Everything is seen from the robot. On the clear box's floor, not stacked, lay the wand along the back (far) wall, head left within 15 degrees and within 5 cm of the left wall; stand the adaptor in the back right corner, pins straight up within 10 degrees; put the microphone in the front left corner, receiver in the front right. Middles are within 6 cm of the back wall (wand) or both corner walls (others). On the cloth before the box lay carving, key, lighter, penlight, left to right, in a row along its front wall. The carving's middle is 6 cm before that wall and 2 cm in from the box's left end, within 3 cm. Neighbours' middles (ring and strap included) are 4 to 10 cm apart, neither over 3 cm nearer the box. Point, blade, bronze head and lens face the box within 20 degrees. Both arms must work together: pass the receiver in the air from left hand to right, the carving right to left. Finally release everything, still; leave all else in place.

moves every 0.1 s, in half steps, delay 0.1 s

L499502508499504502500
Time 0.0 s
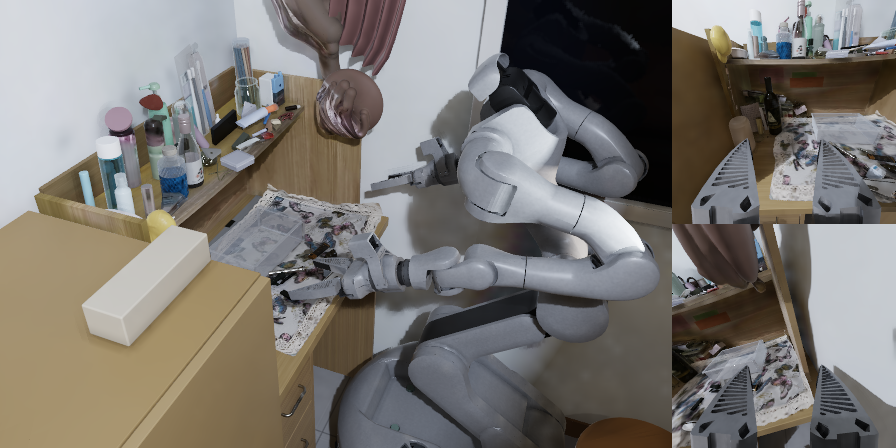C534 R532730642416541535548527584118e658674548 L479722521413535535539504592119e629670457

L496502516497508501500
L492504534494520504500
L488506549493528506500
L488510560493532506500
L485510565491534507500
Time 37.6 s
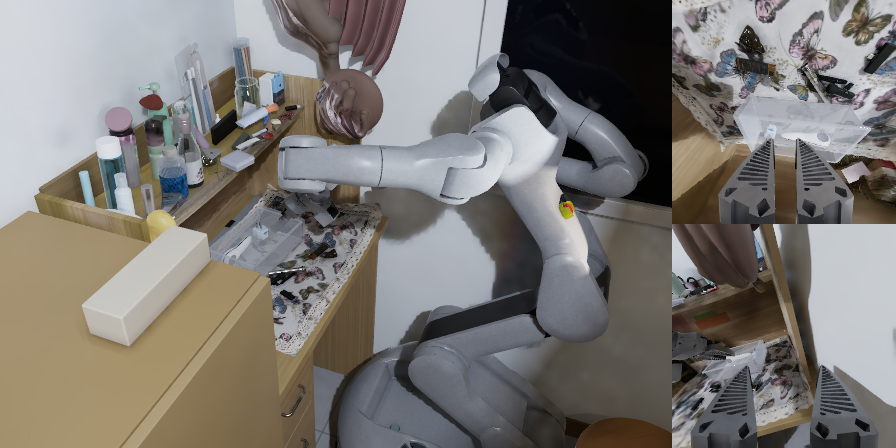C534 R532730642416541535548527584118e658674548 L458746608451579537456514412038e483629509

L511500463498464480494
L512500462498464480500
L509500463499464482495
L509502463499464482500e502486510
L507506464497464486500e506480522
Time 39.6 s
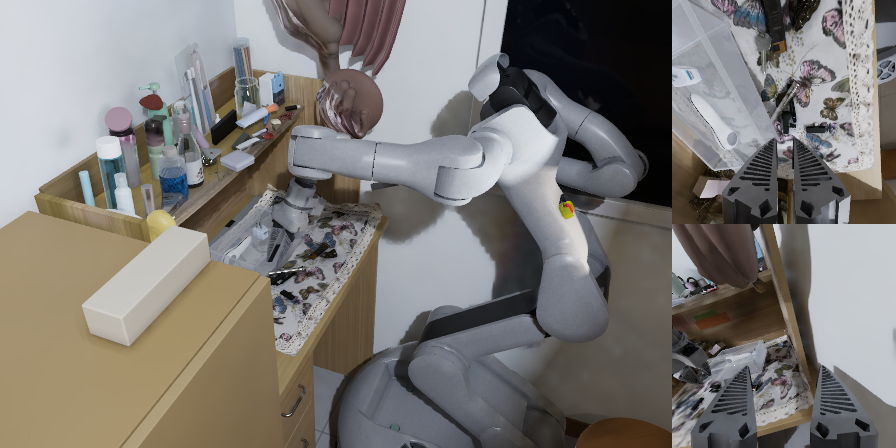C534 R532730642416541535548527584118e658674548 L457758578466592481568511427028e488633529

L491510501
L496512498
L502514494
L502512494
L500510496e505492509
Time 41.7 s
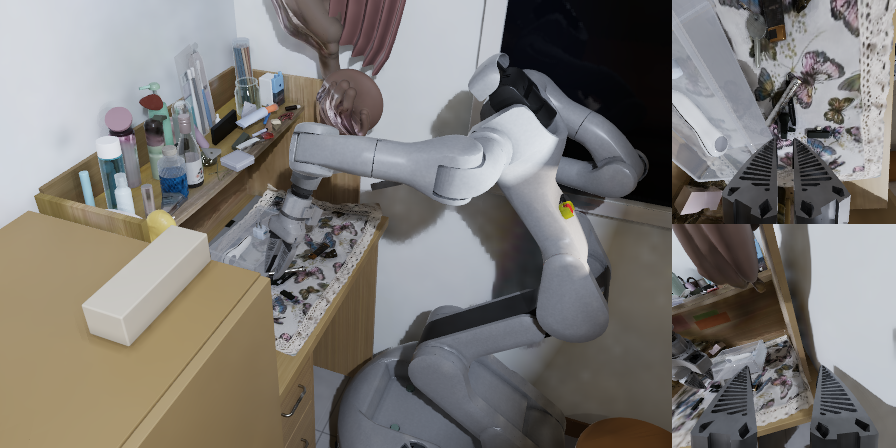C534 R532730642416541535548527584118e658674548 L455764576467592481569510428028e490633531

L489516491
L484522491
L487524495
L490522498
L493514501
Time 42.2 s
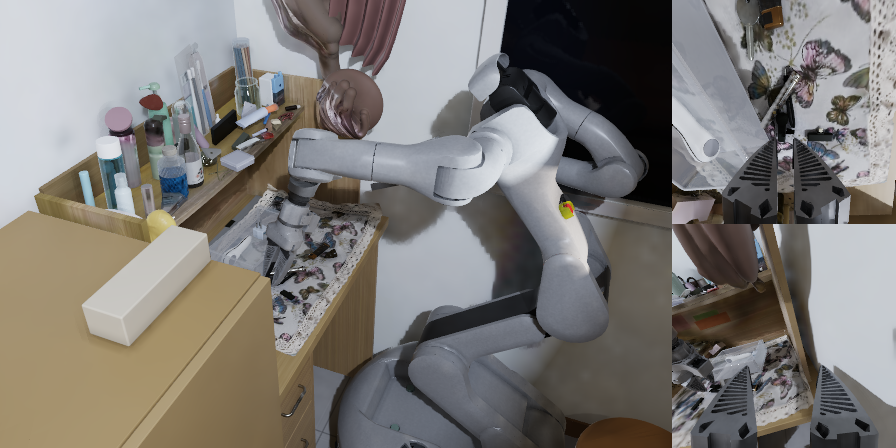C534 R532730642416541535548527584118e658674548 L454769574467592480569509428028e489636531

L495508502
L494502504501500503495
L494500504501500503495
L492498503501500503493
L492496503501500503493
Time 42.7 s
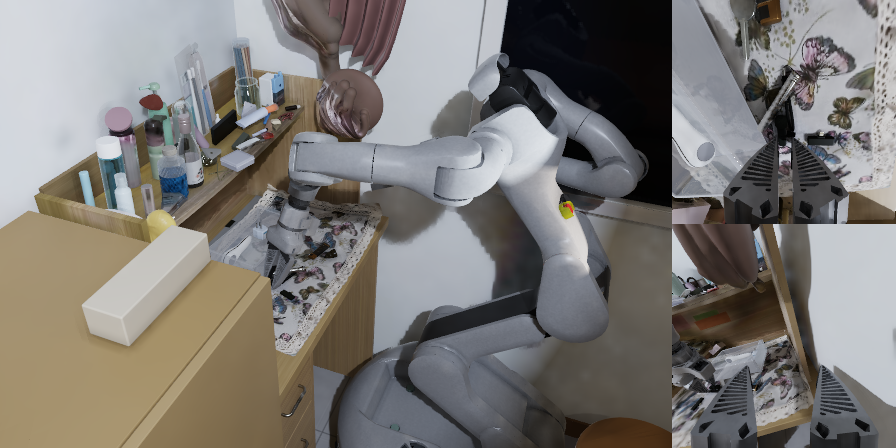C534 R532730642416541535548527584118e658674548 L454771574468593480569509429021e489638531

L492496503501500503493
L495496502501500503494
L497498501500500500495
L500500500500500500495
L500500500500500500495
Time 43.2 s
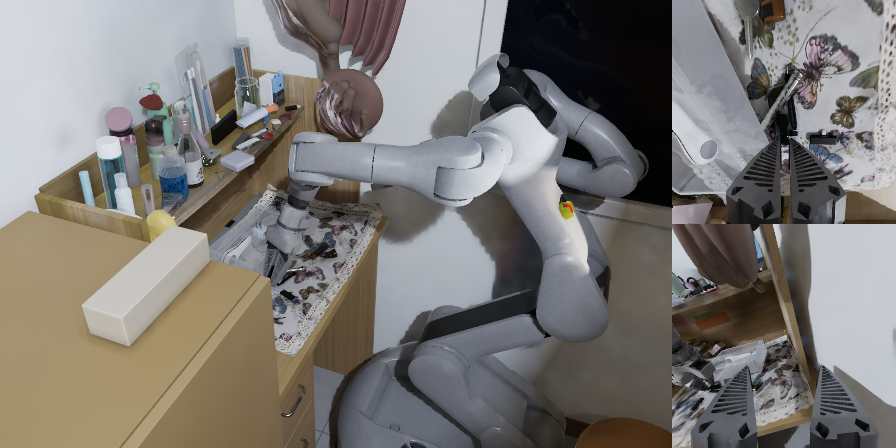C534 R532730642416541535548527584118e658674548 L453771574467592481569510429013e489638531

L500490500500500500507
L500482500
L498468499
L500458500
L501462498
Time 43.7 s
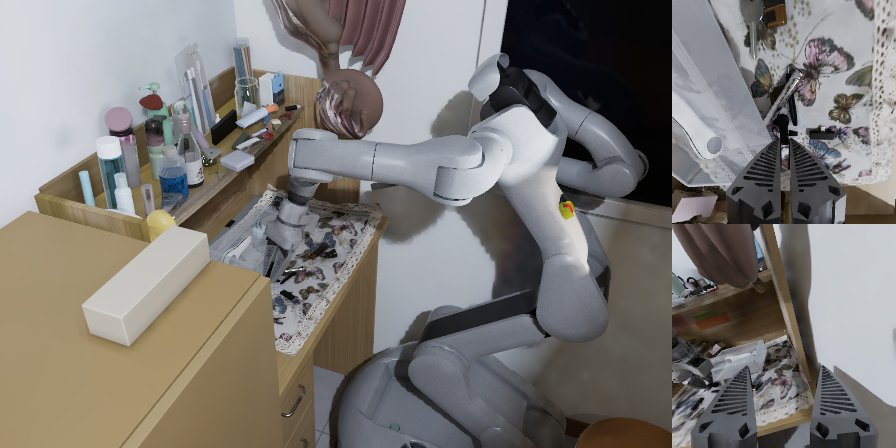C534 R532730642416541535548527584118e658674548 L453766574466592481569511428013e489635530

L502472496
L504486495e503480503
L503496497e504486506
hold
hold
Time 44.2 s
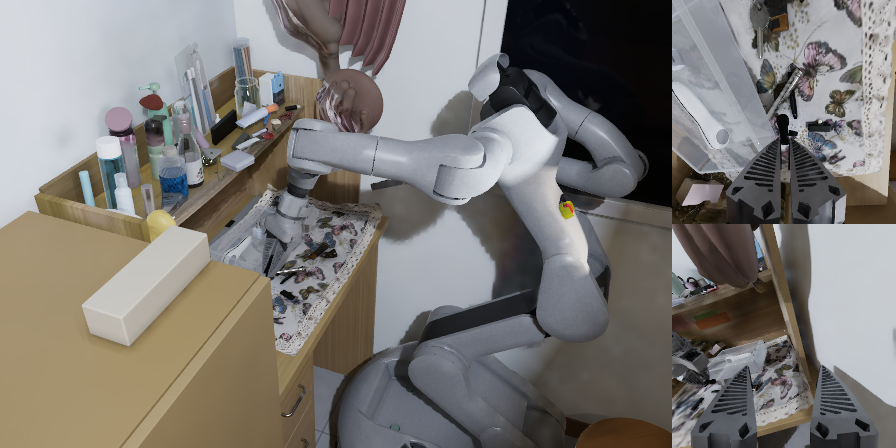C534 R532730642416541535548527584118e658674548 L453762574466592481569511429013e489631530

hold
L503500497
hold
hold
hold
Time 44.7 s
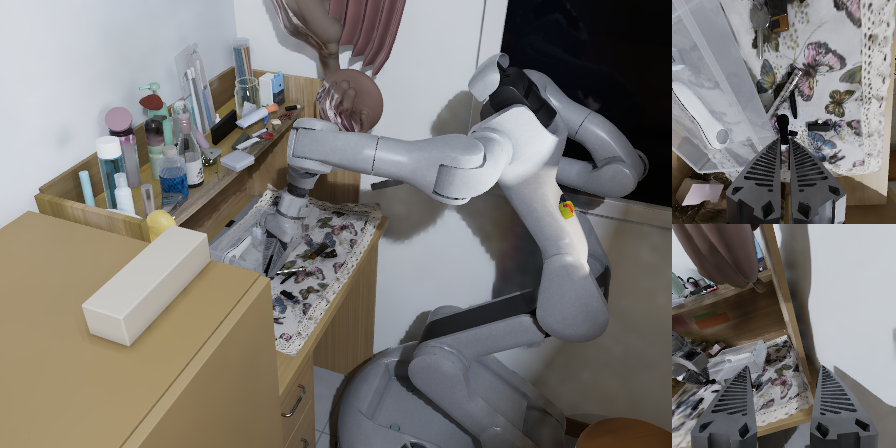C534 R532730642416541535548527584118e658674548 L453762574466592481569510429013e490630530

hold
L506488502
L509476504
L515452511500502500500
L520436515500504500500
L509440519497514501500
L499450519497522501500
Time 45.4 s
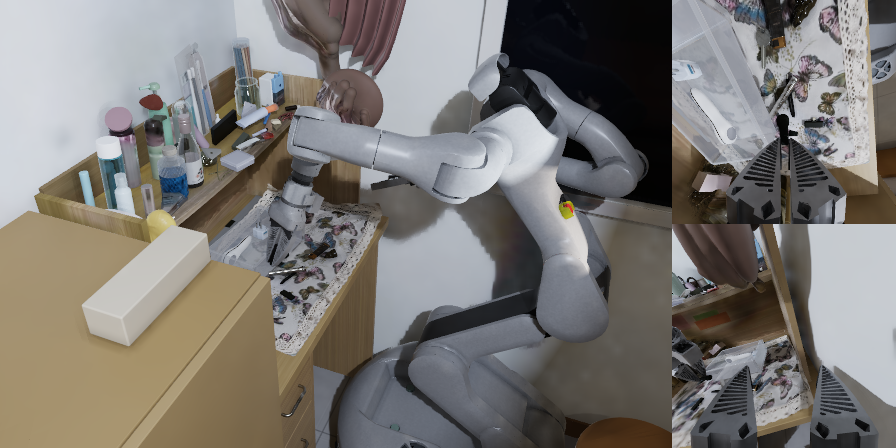C534 R532730642416541535548527584118e658674548 L456753576466592482567510426013e491623530

L484468522497532501500
L474480521497536503500e509462493
L473486519497538503500e508466492
L473484523497540501500
L471486522497540501500
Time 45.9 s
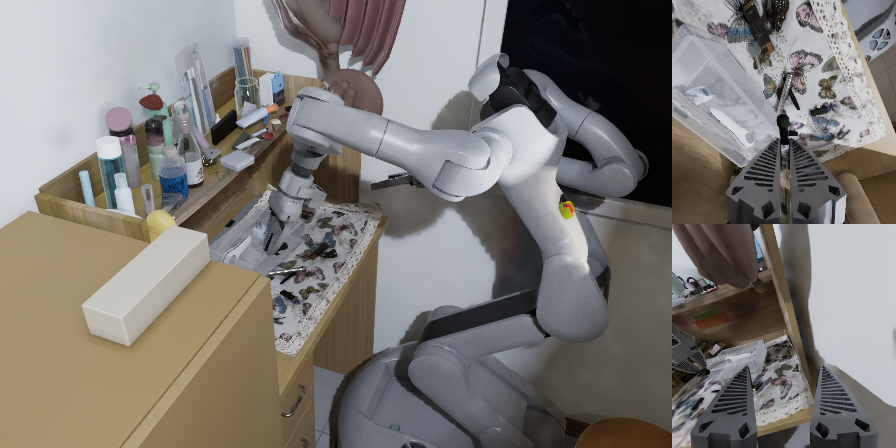C534 R532730642416541535548527584118e658674548 L452747581462592489543507410013e493614528

L471488522497538503500
L474488521497538503500
L472490521497538503500
L469492522495538507500
L469492522494538508500
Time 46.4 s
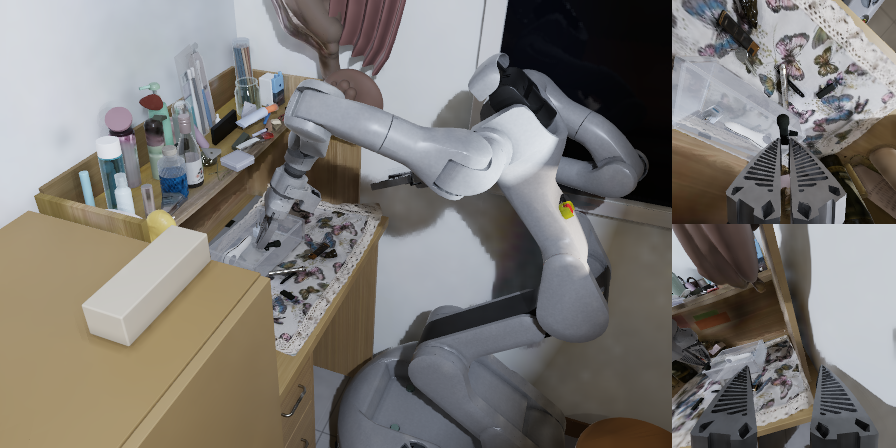C534 R532730642416541535548527584118e658674548 L446746586458591499509504401013e493610524

L471494522492538508500
L471496522492538508500
L471496522494538508500
L472496521494538508500e498502495
L472500521494536508500e497506497
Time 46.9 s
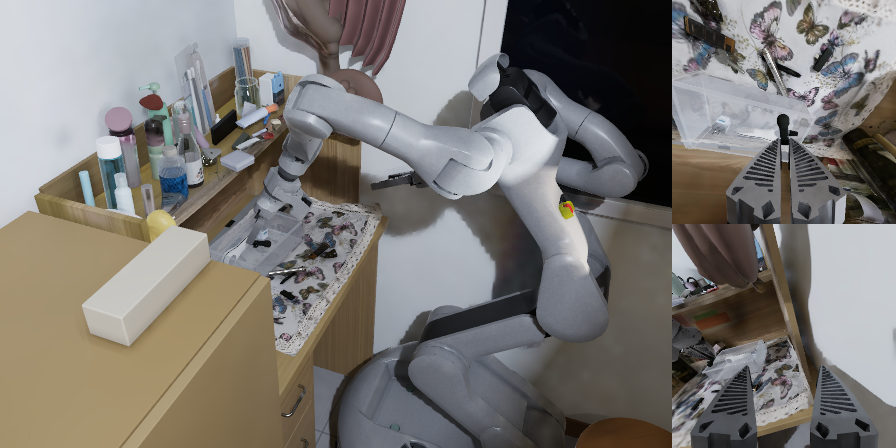C534 R532730642416541535548527584118e658674548 L439745591454588509475497403013e494609525

L474508515492532508500
L481526509494524504500
L487540510494518500500
L492558503493510495500
L496562498496504494500
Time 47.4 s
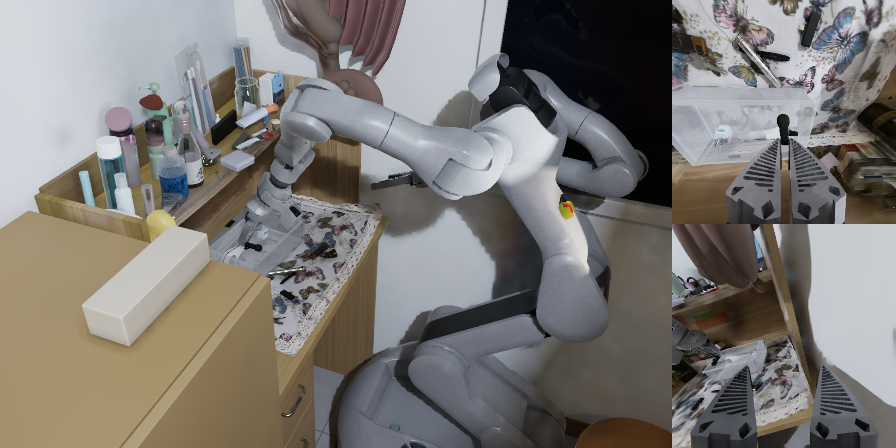C534 R532730642416541535548527584118e658674548 L434751594455588515455492411013e493612527

L499550497
L501540498497502497500
L500536500495502496500
L498534499495502496500
L501530498e493528501
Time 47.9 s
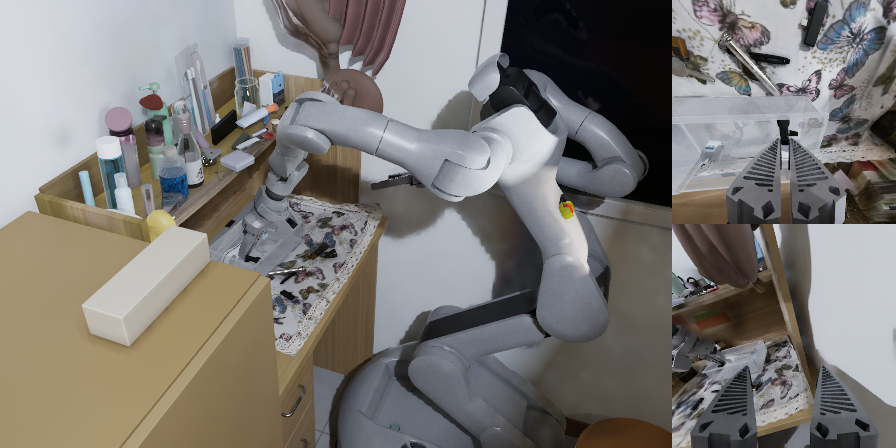C534 R532730642416541535548527584118e658674548 L434761594459590513453491412013e492620531

L501518498e493518495
L498516495499500497500
L496514498
L497514501499500497500
L499512502497502497500
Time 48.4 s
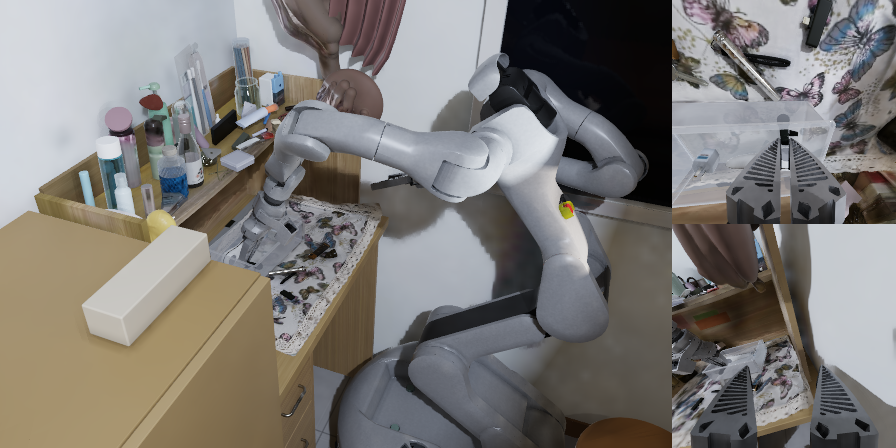C534 R532730642416541535548527584118e658674548 L434766593461591512453491412013e491624531

L502512501
L504508502
L502508501499500497500
L499510502
L501508503499500497514
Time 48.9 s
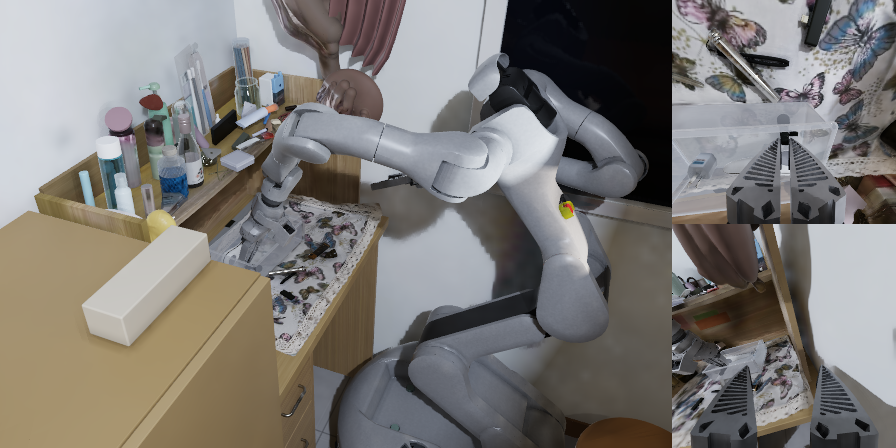C534 R532730642416541535548527584118e658674548 L433768593463592511452491413013e492626532

L504504502501500498513
L504502502500500500508
hold
hold
hold
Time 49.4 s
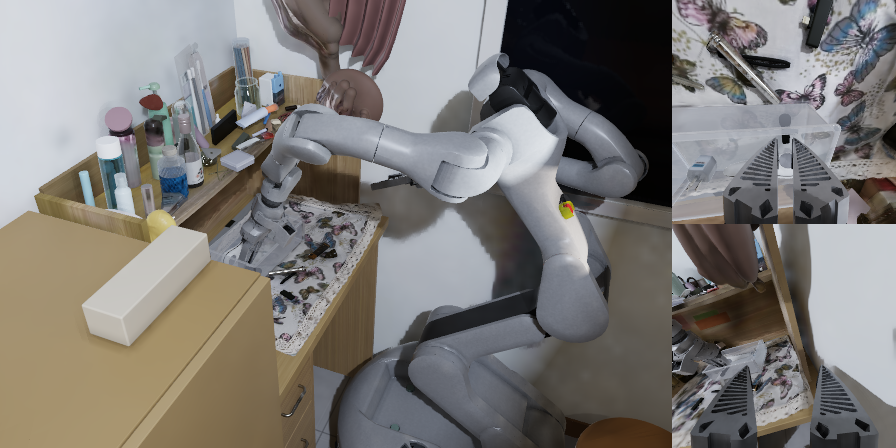C534 R532730642416541535548527584118e658674548 L434769593463592511452491413024e492626533

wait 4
L503492499
L507484499
L512456497
L520434493
L526412489
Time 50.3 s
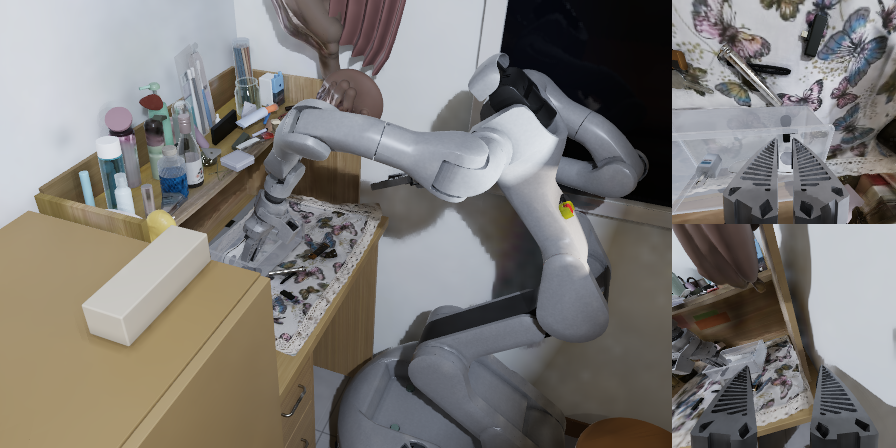C534 R532730642416541535548527584118e658674548 L437764592464593510452491413024e492622530

L532402485
L537424474500502496500
L542452463498506490500e498458447
L530476469497504492500e495480461
L526502465495506491500
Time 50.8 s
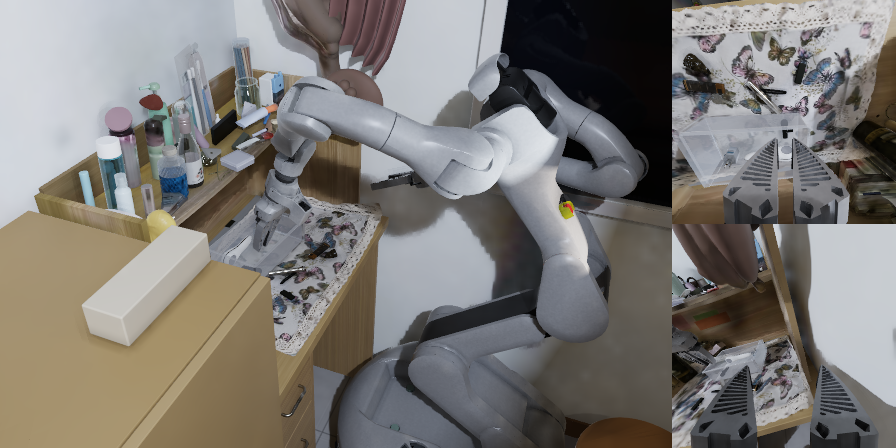C534 R532730642416541535548527584118e658674548 L448748587468594510450492414024e493608521

L537518455493510486500
L541524448494512484500
L541528450493512486500
L541532450494510484500
L542532452494510484500e485518474
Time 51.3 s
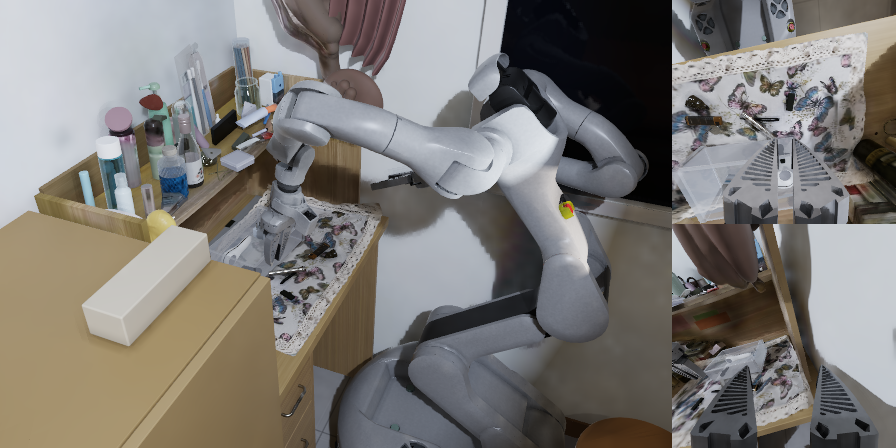C534 R532730642416541535548527584118e658674548 L458753575481598507443494418024e491608515

L527522468496508490500e489516480
L523524471497506492500
L521524470497506492500
L523522471498506490500
L518518477497506492500
